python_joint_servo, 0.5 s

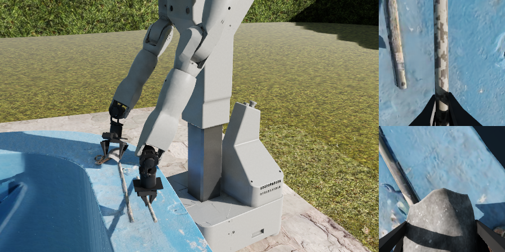R joints 2 -19 27 46 4 -8 20, 356 -240 65, 32 29 -90, 66 -75 -1, 70. L joints 32 9 -86 -6 -17 -24 31, 436 233 68, -7 -18 -98, -93 36 0, 13. Torso joints -211. Base. Camera 1107 1472 884, -53 -77 -34, -82 57 0
right.servo_j([0.034, -0.335, 0.472, 0.805, 0.061, -0.132, 0.357])
right.gripper.move(0.070)
left.servo_j([0.552, 0.164, -1.493, -0.096, -0.300, -0.421, 0.537])
left.gripper.move(0.013)
torso.move(-0.211)
base.move(0.000, 0.000, 0.000)

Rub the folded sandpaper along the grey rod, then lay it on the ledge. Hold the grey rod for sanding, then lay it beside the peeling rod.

right.servo_j([0.005, -0.323, 0.457, 0.851, 0.051, -0.221, 0.349])
right.gripper.move(0.064)
left.servo_j([0.557, 0.187, -1.471, -0.107, -0.284, -0.481, 0.570])
left.gripper.move(0.000)
torso.move(-0.237)
